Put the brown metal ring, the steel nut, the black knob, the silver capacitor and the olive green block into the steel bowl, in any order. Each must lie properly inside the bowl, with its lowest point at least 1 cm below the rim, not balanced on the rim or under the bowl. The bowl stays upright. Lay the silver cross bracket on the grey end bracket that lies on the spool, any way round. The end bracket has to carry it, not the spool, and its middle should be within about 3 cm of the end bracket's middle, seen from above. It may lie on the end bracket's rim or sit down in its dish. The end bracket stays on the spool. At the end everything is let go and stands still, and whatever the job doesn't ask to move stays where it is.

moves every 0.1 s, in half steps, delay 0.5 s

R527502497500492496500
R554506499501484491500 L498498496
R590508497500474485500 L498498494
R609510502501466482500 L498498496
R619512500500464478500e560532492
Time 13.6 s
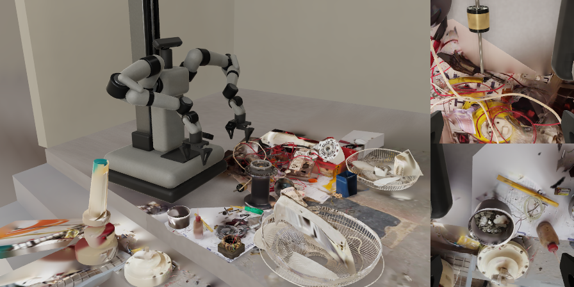C520 R478664647499600500582501443089e405576632 L529665723499600501416499555089e518577798

R623514503501464478500e561534496
R592532502499472483500
R559548506500482489500
R520558516503492497500
R505548513
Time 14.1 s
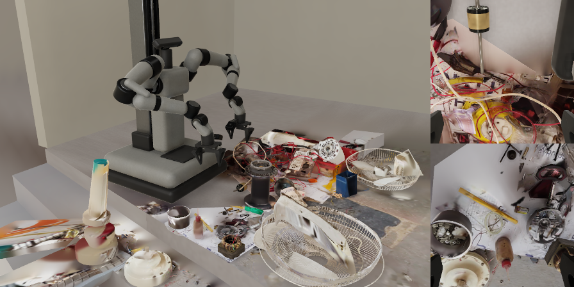C520 R494666644509600499590491456089e411580631 L529665723499600501416499555089e518577798

R503532512
R502524510
R501518513
R502512510
R502508510
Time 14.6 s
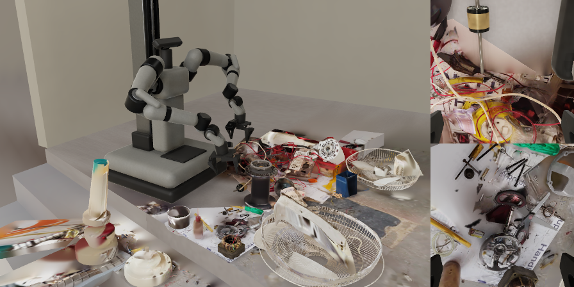C520 R512676642520598501594480473089e421590630 L529665723499600501416499555089e518577798

R502504510
R502502510
R499502509
R501502508
R501502508
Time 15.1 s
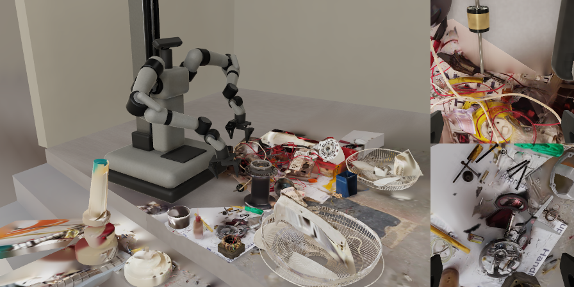C520 R513680642521598501594480473089e422593631 L529665723499600501416499555089e518577798

R500500506
hold
hold
hold
R492522482493506509460
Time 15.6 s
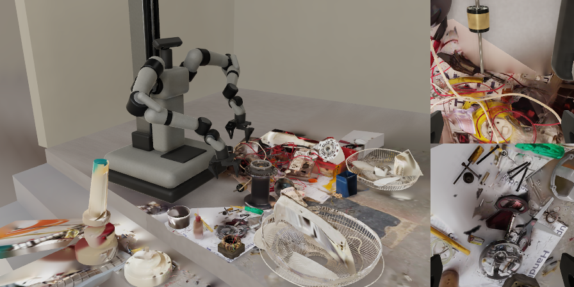C520 R513680643521598501595480474089e423593631 L529665723499600501416499555089e518577798

R484544463484512518460
R473572442475522528467
R469584433470526532487
R469594431466526534500
R468598435467526536500
R482590462480518524500
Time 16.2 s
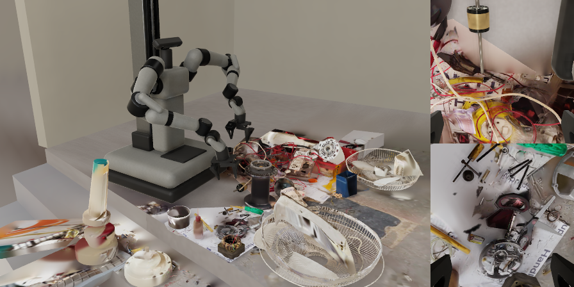C520 R512683641518598497595482473065e425595631 L529665723499600501416499555089e518577798

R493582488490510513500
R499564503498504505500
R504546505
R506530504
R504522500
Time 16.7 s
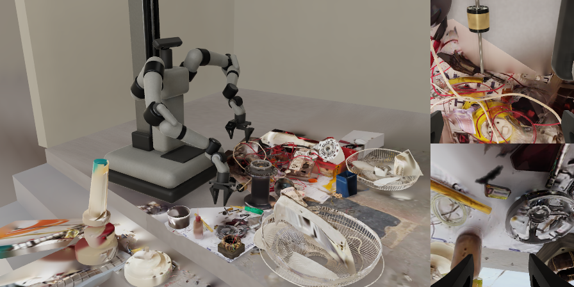C520 R503706621487594469589498455041e439606637 L529665723499600501416499555089e518577798

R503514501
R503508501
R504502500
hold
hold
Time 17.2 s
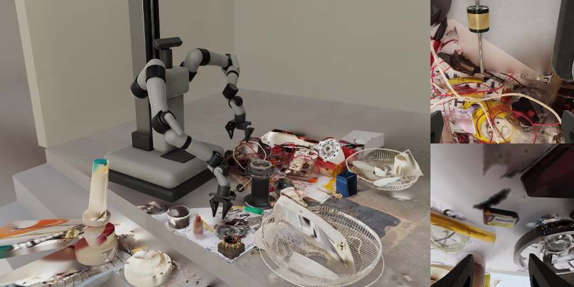C520 R502719621482592467588500453041e445616643 L529665723499600501416499555089e518577798

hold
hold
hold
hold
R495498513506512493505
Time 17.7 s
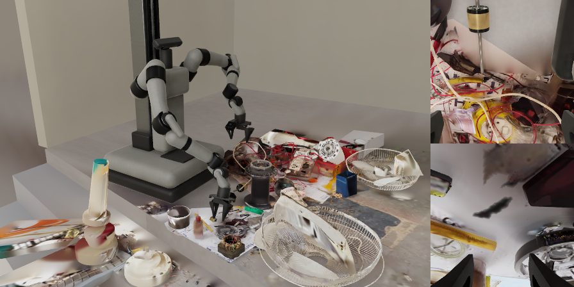C520 R503721621482593467588501453041e446617644 L529665723499600501416499555089e518577798

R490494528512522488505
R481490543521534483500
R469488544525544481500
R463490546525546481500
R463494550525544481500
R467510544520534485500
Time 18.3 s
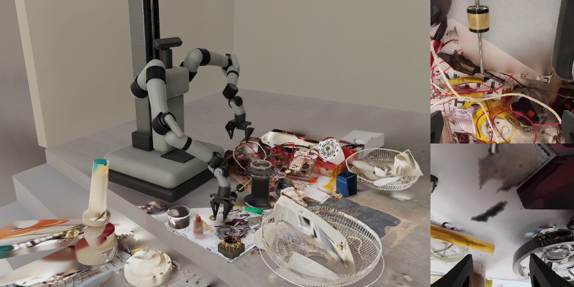C520 R504720624484594470586498449044e444618643 L529665723499600501416499555089e518577798

R467526536514524492500
R474530520508514499500
R482522510503504503500
R496510500
R499504498
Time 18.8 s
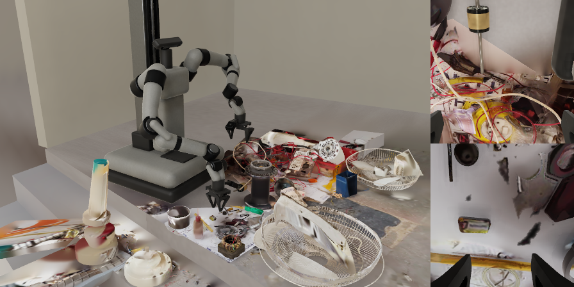C520 R501716636498600495563497422045e431622640 L529665723499600501416499555089e518577798

R503500503
hold
hold
hold
R500508500
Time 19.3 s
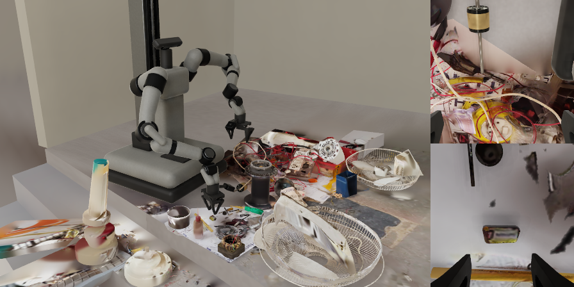C520 R496722640499600500555500417045e427626642 L529665723499600501416499555089e518577798

R502518499
R502528499
R499538503
R498534505
R500524504
R503514501
R502508499
